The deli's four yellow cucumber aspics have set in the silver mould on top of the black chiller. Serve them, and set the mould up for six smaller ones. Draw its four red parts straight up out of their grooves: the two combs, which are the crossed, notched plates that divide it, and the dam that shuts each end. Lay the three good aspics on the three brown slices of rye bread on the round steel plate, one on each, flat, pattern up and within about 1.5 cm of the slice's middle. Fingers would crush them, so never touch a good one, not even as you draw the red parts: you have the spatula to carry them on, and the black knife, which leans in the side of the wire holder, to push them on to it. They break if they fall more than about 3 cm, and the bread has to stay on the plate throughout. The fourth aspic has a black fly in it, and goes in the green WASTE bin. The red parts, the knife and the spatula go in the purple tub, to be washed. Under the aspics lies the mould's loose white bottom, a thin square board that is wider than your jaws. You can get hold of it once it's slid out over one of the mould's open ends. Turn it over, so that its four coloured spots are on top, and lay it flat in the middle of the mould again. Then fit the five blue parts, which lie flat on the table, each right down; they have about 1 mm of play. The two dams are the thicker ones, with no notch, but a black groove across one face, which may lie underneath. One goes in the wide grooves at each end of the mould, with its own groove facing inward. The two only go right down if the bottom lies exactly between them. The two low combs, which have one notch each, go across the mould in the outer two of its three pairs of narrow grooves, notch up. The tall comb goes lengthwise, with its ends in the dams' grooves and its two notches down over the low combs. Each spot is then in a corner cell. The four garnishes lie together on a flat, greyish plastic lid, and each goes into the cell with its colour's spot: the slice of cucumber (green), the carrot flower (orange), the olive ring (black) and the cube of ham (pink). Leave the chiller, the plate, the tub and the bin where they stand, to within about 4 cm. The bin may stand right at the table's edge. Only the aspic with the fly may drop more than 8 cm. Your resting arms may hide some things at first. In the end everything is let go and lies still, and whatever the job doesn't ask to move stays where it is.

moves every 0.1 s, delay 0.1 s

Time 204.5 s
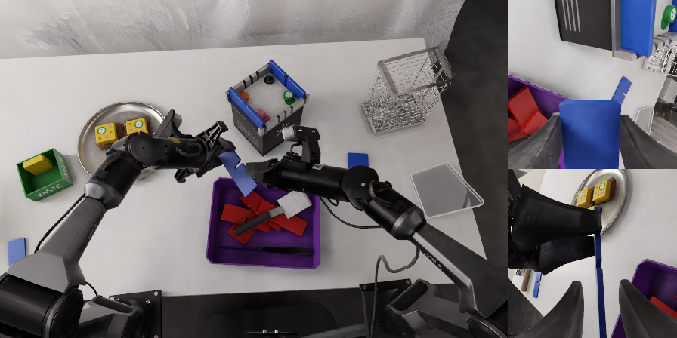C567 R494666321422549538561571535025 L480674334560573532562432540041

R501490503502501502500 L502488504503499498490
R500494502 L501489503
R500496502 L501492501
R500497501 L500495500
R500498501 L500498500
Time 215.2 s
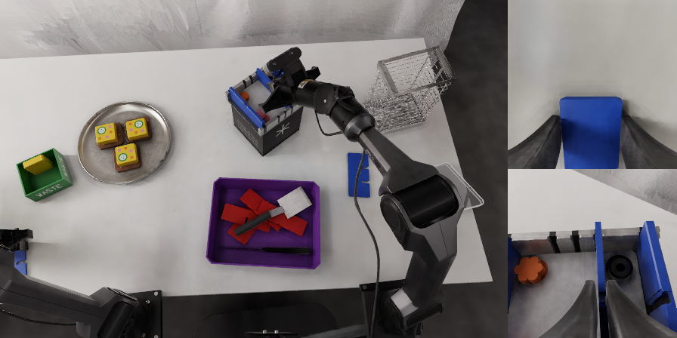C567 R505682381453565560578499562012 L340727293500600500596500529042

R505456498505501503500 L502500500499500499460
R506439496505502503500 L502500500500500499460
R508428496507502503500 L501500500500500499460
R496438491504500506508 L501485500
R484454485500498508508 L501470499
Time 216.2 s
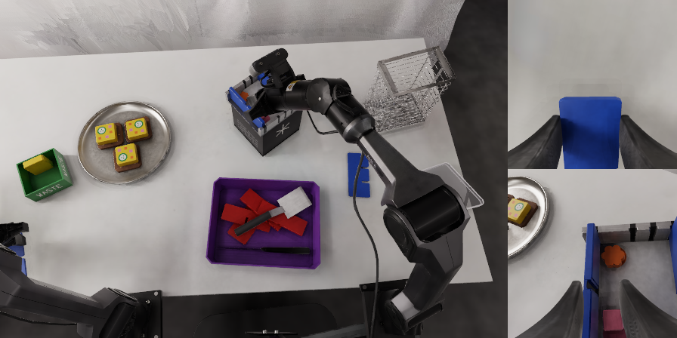C567 R493673366442569543571518568026 L347716295506600502593494535041

R441498463486492517500 L566475528510481487490
R441497463486493517500 L566475528510480487490
R441496463486492517500 L566475528511480487490
R440496463486492516500 L566475529511480487490
R440495464487492516500 L565475529511480487490
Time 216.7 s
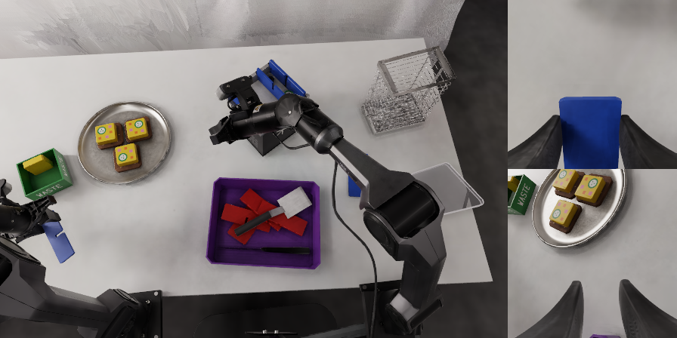C567 R471680348427566518558546567026 L372708306520596518578473556041

R440493465487492517500 L565475529511480487490
R439492465487492517500 L564475529511480487490
R443491467488493517500 L563476529511480487490
R447490469489493516500 L562476529511479487490
R456487476492495514500 L558477528511480488490
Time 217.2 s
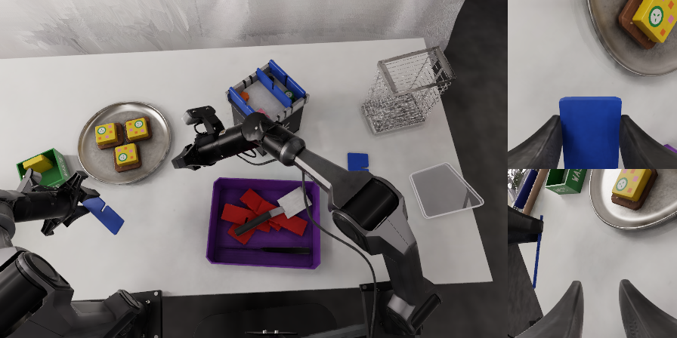C567 R449687332417556495543569559026 L399700317531588535555453569041

R464484482494496513500 L554477526511481489490
R477480491497498510500 L543480522509484491490
R487478500500500508500 L534483518508487493490
R493476504502501506500 L519487512506491496490
R495476505503502505500 L509490507504495499490
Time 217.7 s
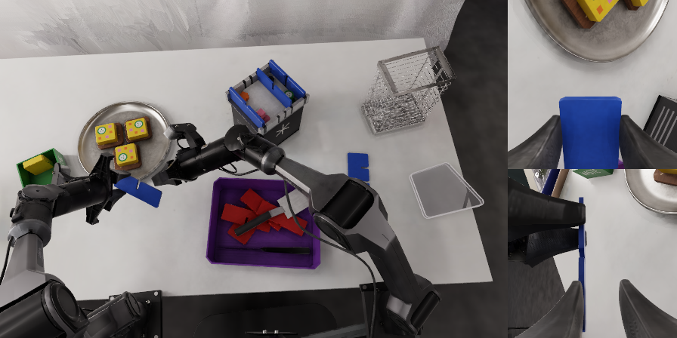C567 R439690324414548484534578553026 L418694326533580550533441574041

R495477505503502505500 L502492503503497500490
R496477505503502505500 L500493502503498501490
R496480504503502505500 L500493502503499501490
R497483503502501504500 L500494502503499501490
R498488503502501502500 L500495501
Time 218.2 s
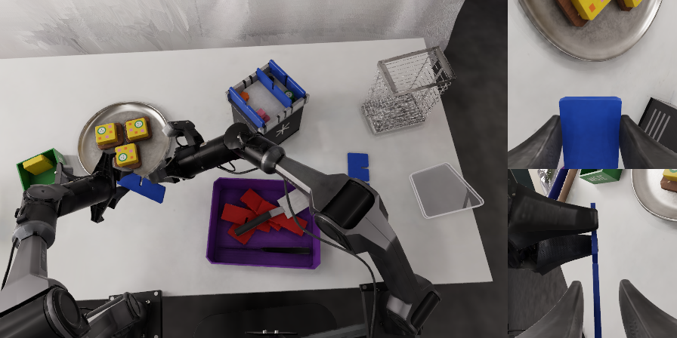C567 R438687324413546485532578553026 L419693327532579552530440574041

R499494502 L500497501
hold
hold
R501502500
R501502500
R501502500
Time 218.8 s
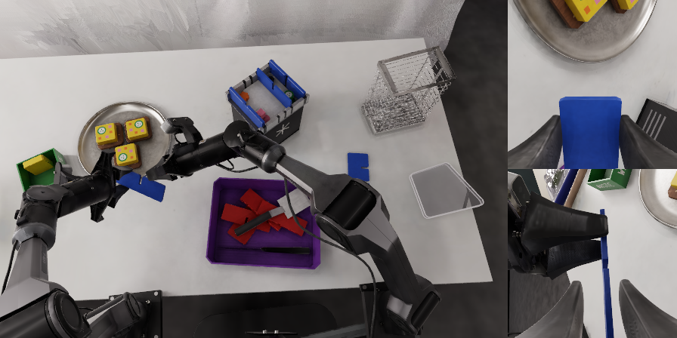C567 R437683325411544486530579554026 L419692328532578553530438573041

R501502500
hold
hold
hold
R489507499
R478512499
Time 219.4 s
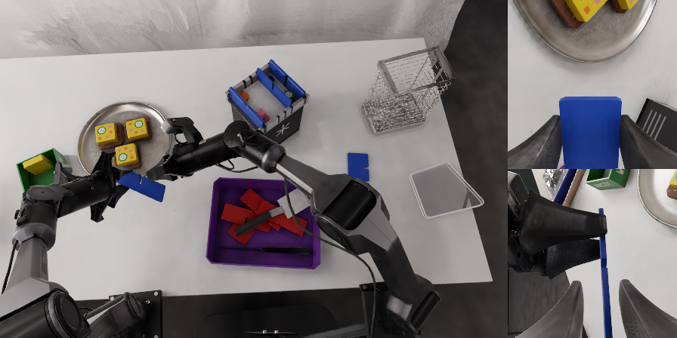C567 R437683325412545486531578554026 L419692328532578553530438573041

R470517499
R466523497500501499500
R477519498
R489513500
R496507500
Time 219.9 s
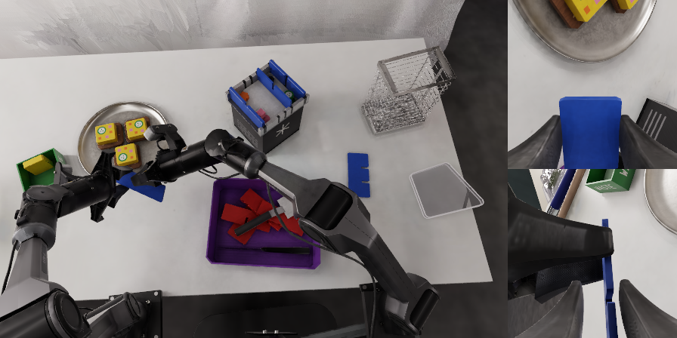C567 R427688324412545486531578555026 L419692328532578553530438573041

R499504503
R500504503500500500475
R500504503500500500475
R500504502500500500488
hold
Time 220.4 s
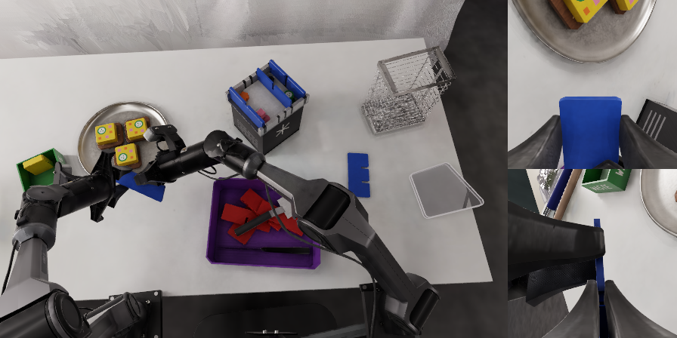C567 R427690324412545487532577555005 L419692328531578554530438573041

hold
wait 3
L500500500500500500516
L500500500500500500516
L500500500500500500514
hold
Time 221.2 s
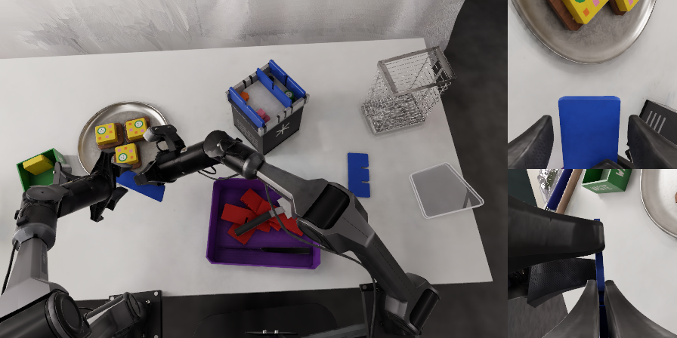C567 R427690324412545487531577555005 L419692328531578554530438573055

hold
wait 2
L496489493
L491479485
L489472485502503506470
L489471489504506511470
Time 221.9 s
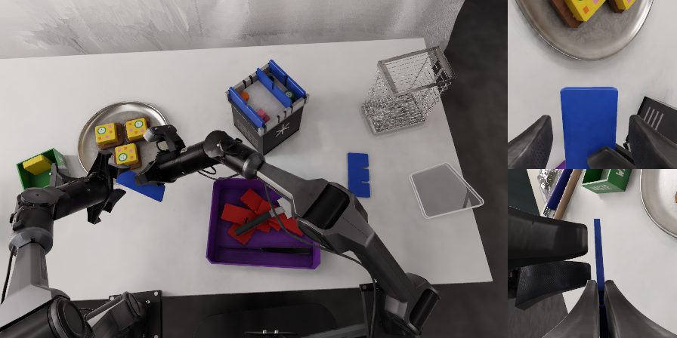C567 R427690324412545487531577555005 L418689326531578554530438572050

R512488508504502498497 L491475498506511519483
R524477516508505497497 L493478505508514524500
R539465526514508495497 L495479510510516529500
R550459535518510493497 L494479513512517531500
R556460541521511492497 L493478515513517532500
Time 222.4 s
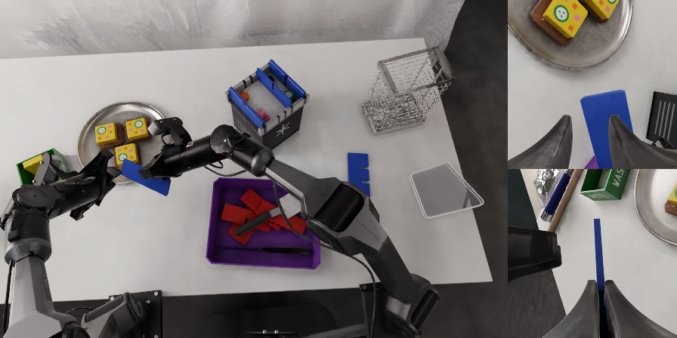C567 R431684326412547491534574558005 L417681325522580555553443562027

R559464542521512491497 L492478515513517532500
R561471542522513489497 L493477516513517532500
R562475542521513489497 L493476516514517531500
R564481543521514488497 L493475517514517531500
R565484544521514487497 L494474517514517532500
